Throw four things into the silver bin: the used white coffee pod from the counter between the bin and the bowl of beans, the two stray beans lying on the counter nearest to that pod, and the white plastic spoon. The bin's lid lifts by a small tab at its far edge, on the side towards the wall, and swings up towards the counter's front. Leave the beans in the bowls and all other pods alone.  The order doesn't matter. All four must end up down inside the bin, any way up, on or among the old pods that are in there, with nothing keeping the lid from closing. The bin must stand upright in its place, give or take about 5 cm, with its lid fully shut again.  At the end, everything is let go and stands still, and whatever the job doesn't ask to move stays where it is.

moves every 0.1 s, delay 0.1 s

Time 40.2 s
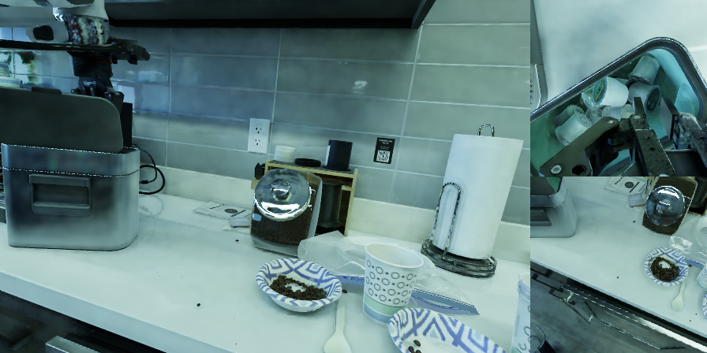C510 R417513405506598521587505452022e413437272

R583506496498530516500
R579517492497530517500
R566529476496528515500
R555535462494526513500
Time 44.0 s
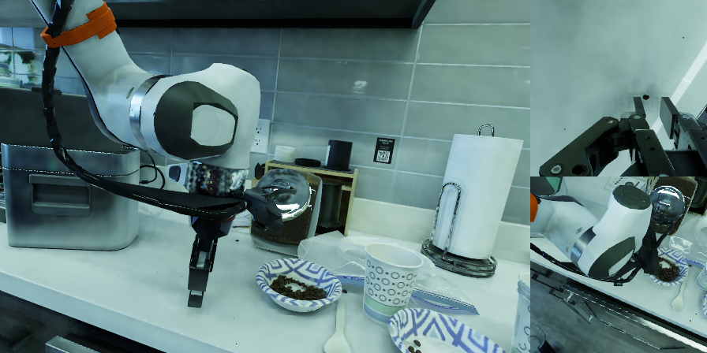C510 R478575351490599499510500401022e432440270

R502506503
R502504503
R502504503
R502504503
R502504503
R502504503
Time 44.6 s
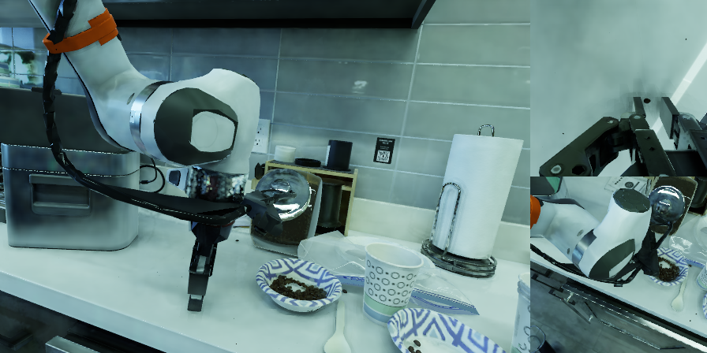C510 R478576351490599499510500401022e433441270

R502503503
R502501503
R502500503
hold
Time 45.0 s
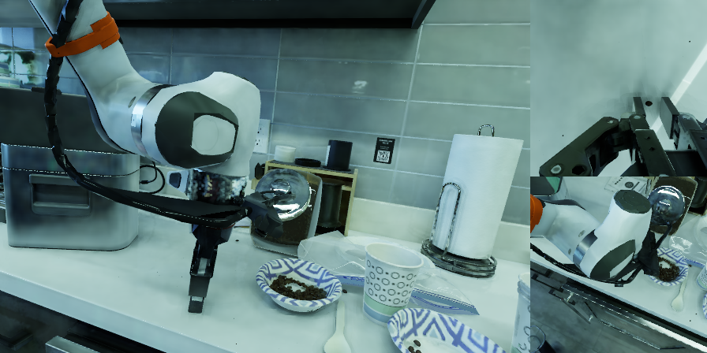C510 R478576352490599499512500401022e433442271

hold
hold
hold
R499500498
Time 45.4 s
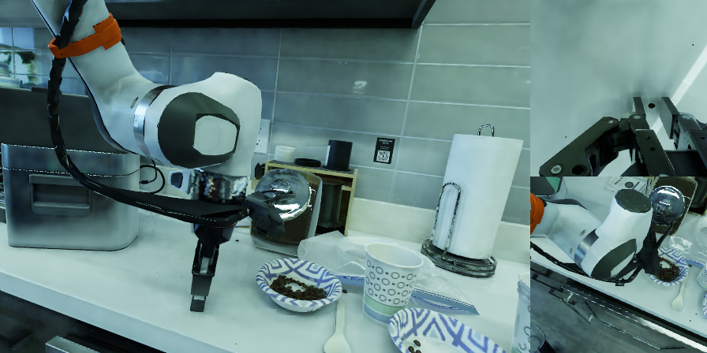C510 R479576352490599499512501401022e433442271

R499500498
R499500498
R499500498
R499500498
R499500498
R499500498499500501478
R499500498499500501478
R499500499499500500481
R498500500500500500491
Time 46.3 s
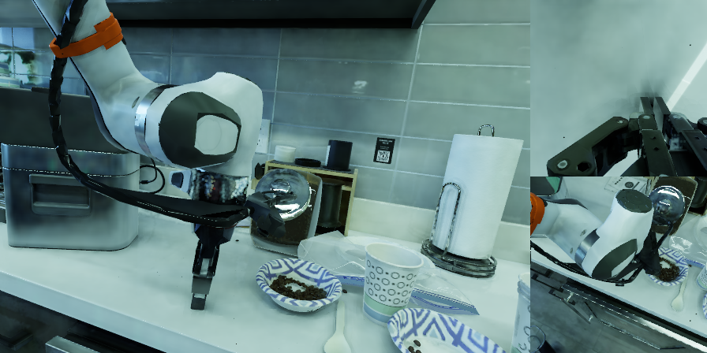C510 R479576352490599499512500401005e433442271

R498500501500500500495
R498500501500500500495
R498500501500500500495
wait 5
R499500500
R498488500
R499476500501499500495
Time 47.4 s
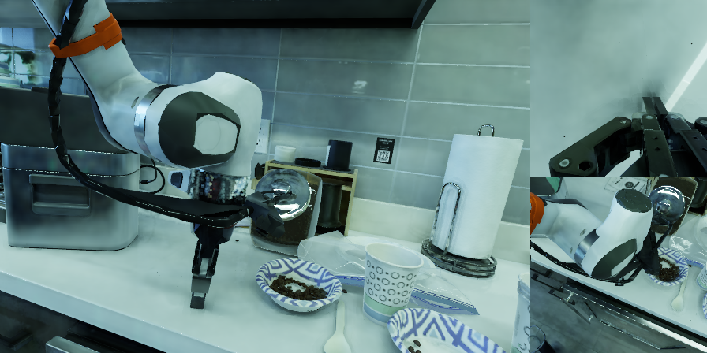C510 R478576352489599499512500401005e433441271

R494453504503496500495
R489431507506492500495
R479420523508488499495
R471418536509485498495
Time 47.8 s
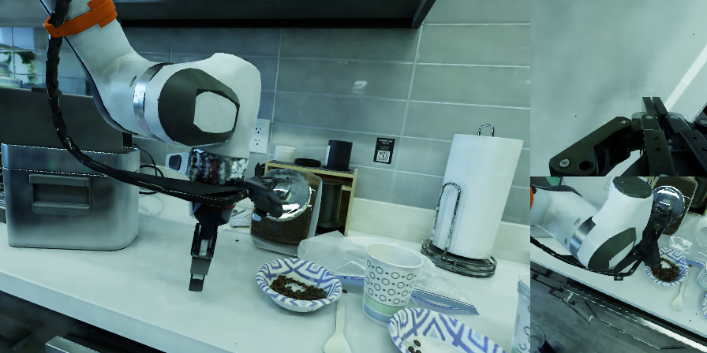C510 R476564356489599501518503402005e429439268

R465425548509483497495
R463433556509482497495
R464439560508482497495
R467442562508482496495
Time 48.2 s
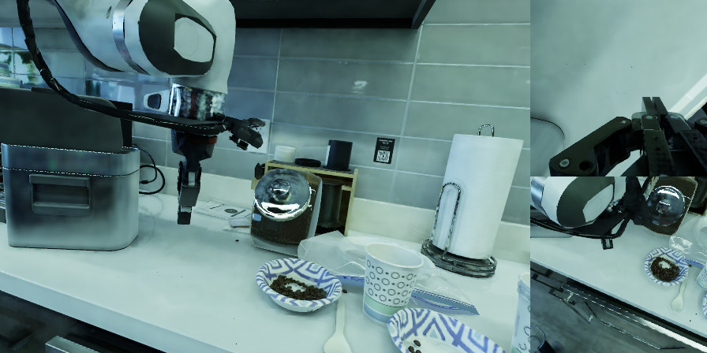C510 R463543372492599509535511407005e423435264

R469443563508482496495
R472444564507482496495
R469447563507480495495
R466450563506479494495
